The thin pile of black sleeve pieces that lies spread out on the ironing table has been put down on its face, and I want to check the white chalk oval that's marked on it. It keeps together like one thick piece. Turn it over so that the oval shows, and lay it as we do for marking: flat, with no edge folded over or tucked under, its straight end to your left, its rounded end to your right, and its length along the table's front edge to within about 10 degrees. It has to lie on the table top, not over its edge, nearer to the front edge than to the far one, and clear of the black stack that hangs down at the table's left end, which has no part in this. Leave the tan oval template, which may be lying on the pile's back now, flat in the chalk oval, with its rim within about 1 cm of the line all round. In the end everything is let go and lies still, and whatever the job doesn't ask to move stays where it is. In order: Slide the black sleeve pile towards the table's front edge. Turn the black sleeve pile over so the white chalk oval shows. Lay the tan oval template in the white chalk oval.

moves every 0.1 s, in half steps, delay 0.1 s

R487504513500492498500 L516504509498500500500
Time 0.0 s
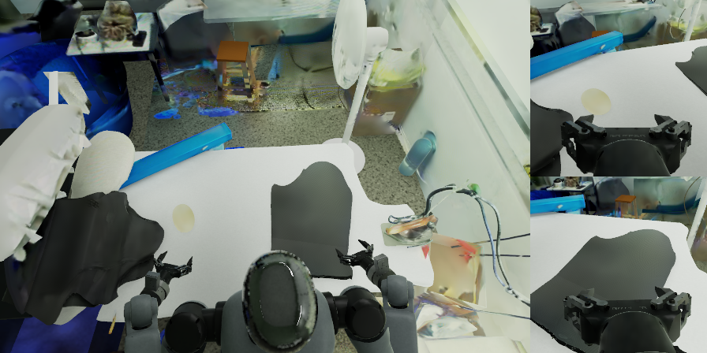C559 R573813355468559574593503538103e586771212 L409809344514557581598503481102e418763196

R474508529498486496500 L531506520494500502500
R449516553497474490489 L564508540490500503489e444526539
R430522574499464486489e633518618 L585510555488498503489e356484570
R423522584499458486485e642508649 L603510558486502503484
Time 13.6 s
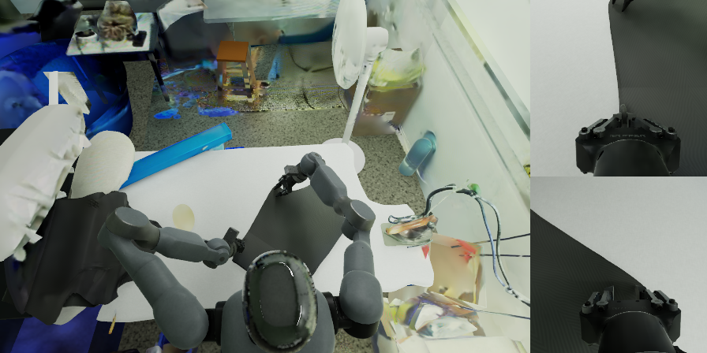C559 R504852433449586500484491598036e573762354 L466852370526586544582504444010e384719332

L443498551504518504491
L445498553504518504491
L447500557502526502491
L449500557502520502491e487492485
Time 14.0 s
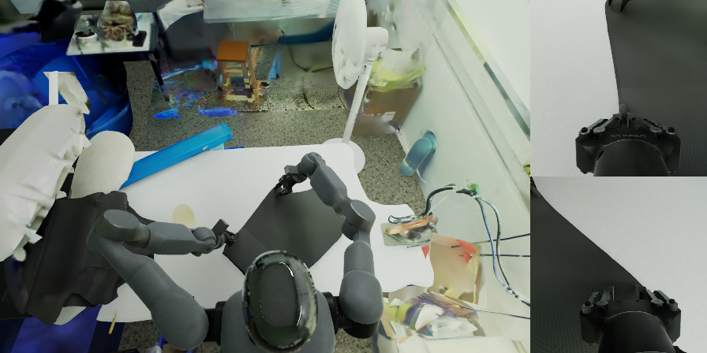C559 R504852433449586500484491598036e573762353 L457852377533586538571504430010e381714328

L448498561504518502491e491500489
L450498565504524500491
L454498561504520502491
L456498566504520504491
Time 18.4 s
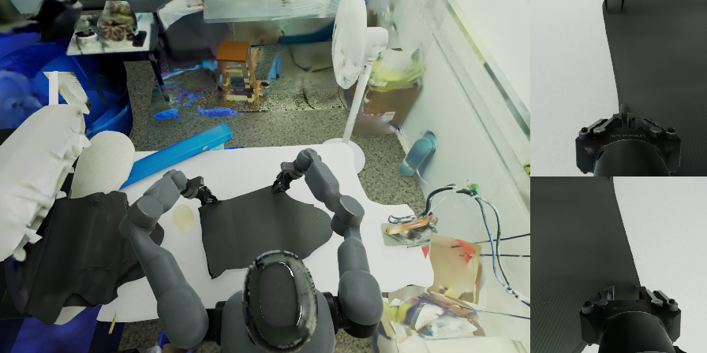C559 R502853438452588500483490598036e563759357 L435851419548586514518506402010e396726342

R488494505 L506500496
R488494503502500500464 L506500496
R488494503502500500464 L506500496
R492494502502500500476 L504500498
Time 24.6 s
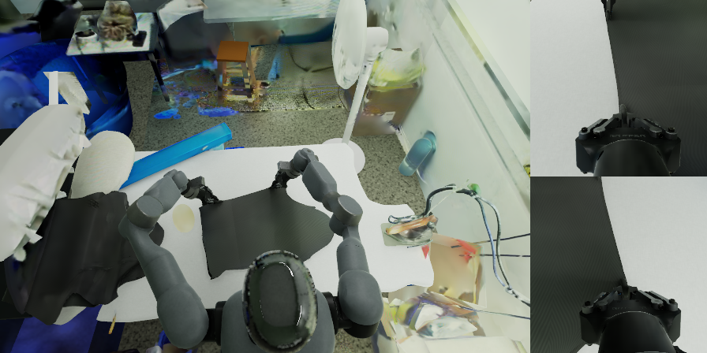C559 R500852441453588505488487598011e563759357 L437849420549586515518507402010e395723341

R502386536518496507491 L500406542522494505491
R503368544520496507491 L501392548524494505491
R504370540520496507491 L504396542522494505491e460452462
R506370538522498507491 L504396542522498505491e464466462
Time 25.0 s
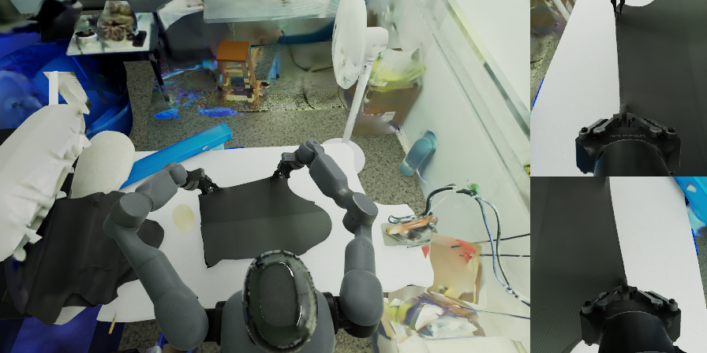C559 R501832447450586513486477596010e575754357 L437830429545584530521523405009e390711336

R510372537522498505491 L509392547522502501491
R514372533524500505491 L511388551524506503491
R512372531524500505491e545480489 L509386553524506503491
R514374529524500505491e539484490 L511386553522508503491e487480481
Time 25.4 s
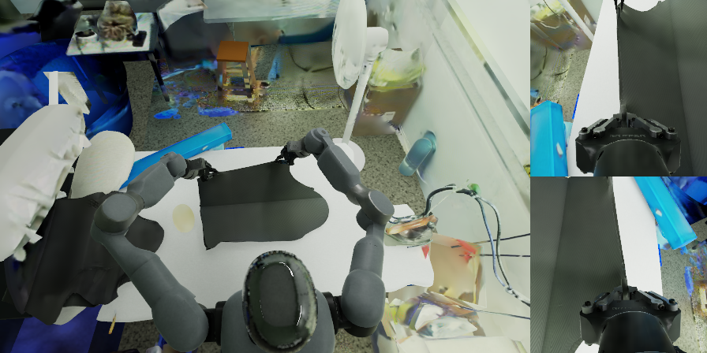C559 R504808454447581525487463592010e585748356 L440809438544579542518538409009e386704331

R512372527524502505492 L509386555522508503491e489488483
R512370527526500506492 L509384555522506501491
R510368527526500506492 L507382554524506501491
R511368523528502506492 L509378549528508502491
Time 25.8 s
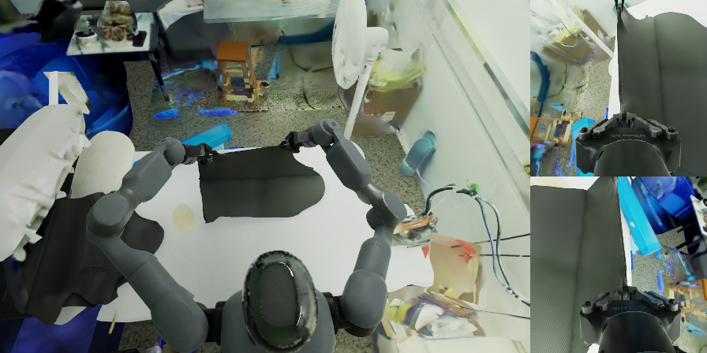C559 R508786459445575538490449586010e592744353 L442787448545573551512552415009e385700328

R511366517532502504492 L509376545532508502491
R510366507538502504492e537498478 L510374535536508502491e474496470
R508366500540504504492e537506476 L510374527538508502491e468506466
R505414456538502506492 L511422479536506500491
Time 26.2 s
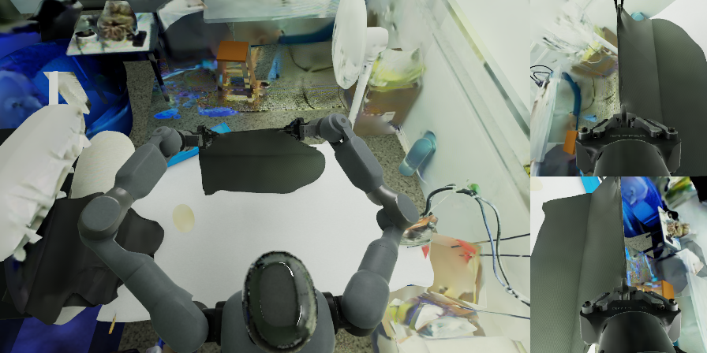C559 R512761463445562556494431572010e600742349 L445762456548561564505570429009e381696323

R505458418538500504492 L512468437534504500491
R504506390526498502492 L514518397520504499491
R503526380514496501492 L513536385512504499491e435552410
R501524378508496500492 L513532381506504498491e441558406
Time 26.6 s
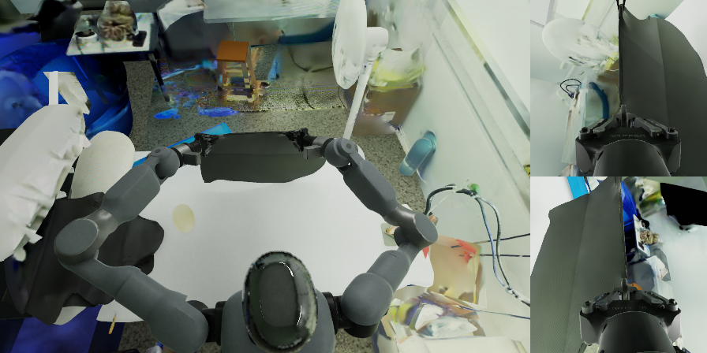C559 R513755447444547568497417556010e614748336 L446757443549546574503584446009e370701308

R501520376506496502492e551526419 L513526381502502496491
R503516376506496502492e549522417 L513518381504502496491
R501518376 L513520381
R501524376502496500492 L511528382502504498491
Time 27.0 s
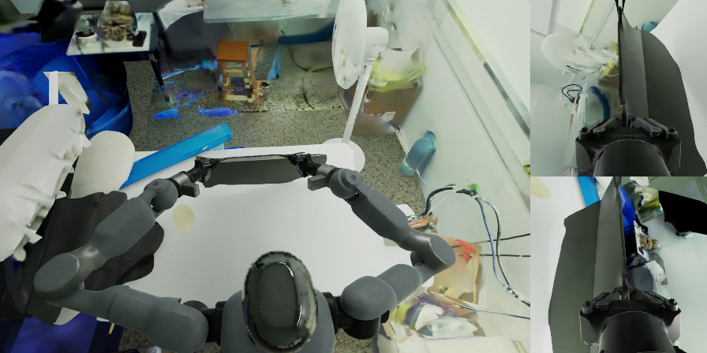C559 R514761423443545569497415553010e625752319 L447763419551544574503585448009e361711288

R501530380502496502492 L511532386e484560397
R501552388496496502492 L510554394496502498491
R500568396490496499492 L510568404490502497491
R500578404488496499492e524480433 L509576412486502497491
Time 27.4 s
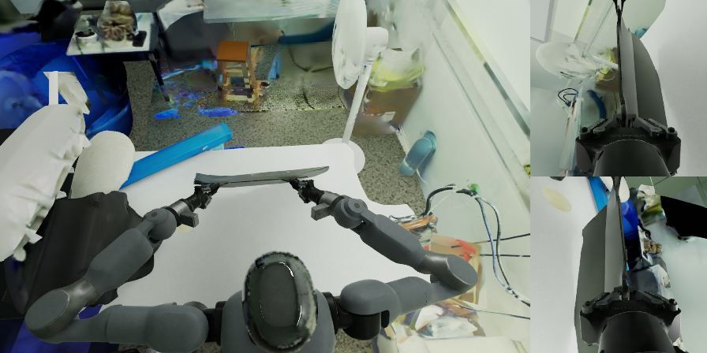C559 R516770400441545567497416554010e634748302 L449772397553544573503585447009e357721269

R500582406486496501492e520478439 L507582414486502497491
R499584408490496501492 L505586416490502497491
R499586410494496502492 L505588420494502498491
R499592410492498500492 L505588422494500498491
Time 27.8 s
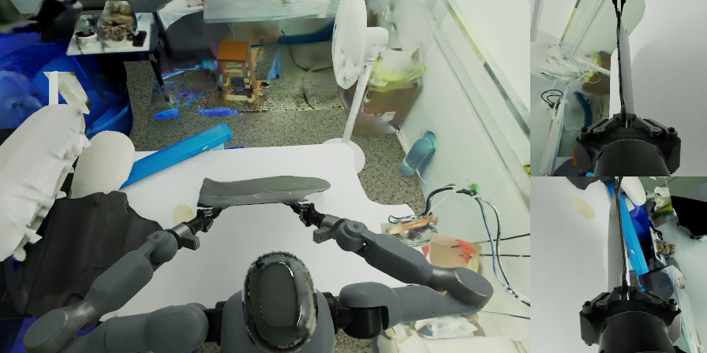C559 R516787383440549563497419559010e638743290 L450790379555548568503580441009e358725258

R499592410492498500492 L502590424494500498492
R499592412496498502492 L502588426e500478494
R499594410 L500588426500500500492e497474512
R501602408500498502492 L502590426504500500492
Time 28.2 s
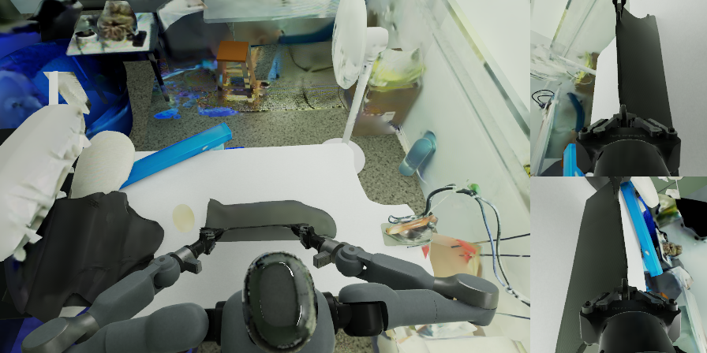C559 R517804367439548563497419559010e640739285 L451808364555549567504579439009e359723254

R505610410502498500492 L504588428506500498492
R511636411494500498492 L506600428504502500492
R500500500500500500492 L500500500500500500492
R500500500500500500492 L500500500500500500492
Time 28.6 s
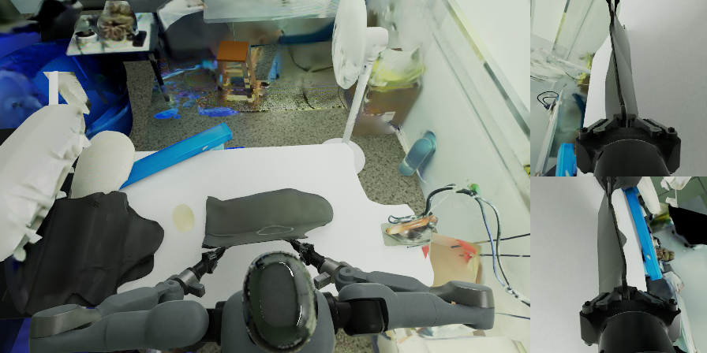C559 R517817356438546564497417556010e640741282 L451824352555547569504581442008e358722263

R496458530524498501492 L503486512512498497492
R501526486 L505526478
R496494502
R496492504
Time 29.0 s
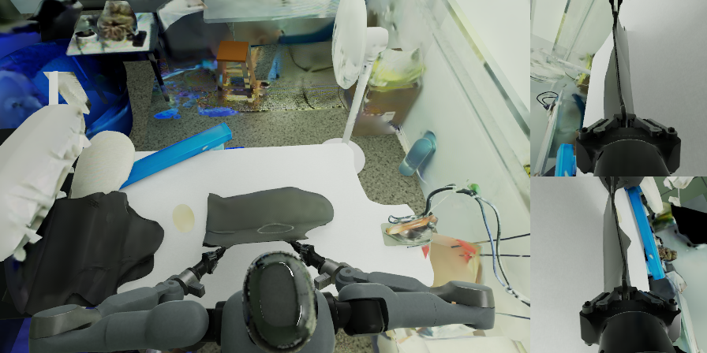C559 R517816357438543566496415553009e640741282 L451823352556544570505583444008e358722263

R496492504
R496492504
R496492504
R496492502
R496494502
R496496500
hold
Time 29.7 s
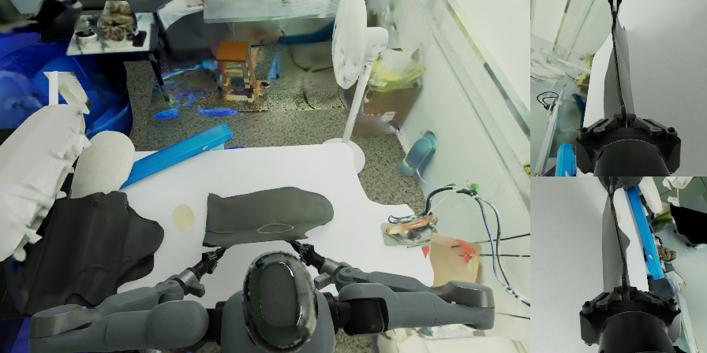C559 R517815358438543566497415552009e640741282 L451823353555544570505583444008e358722263

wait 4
R500502496 L500500498
R500506494 L500502498
R501512490
R501514490 L500502498
R503516488 L502502498
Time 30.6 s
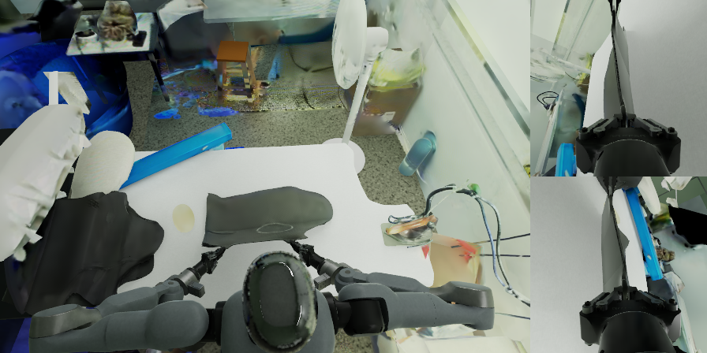C559 R517815357438542566497414552009e639742282 L451823353555544571505583444008e358722263

R503516488 L502502498
R503518488 L502502498
R503518488 L500502498
R503518486 L502502498
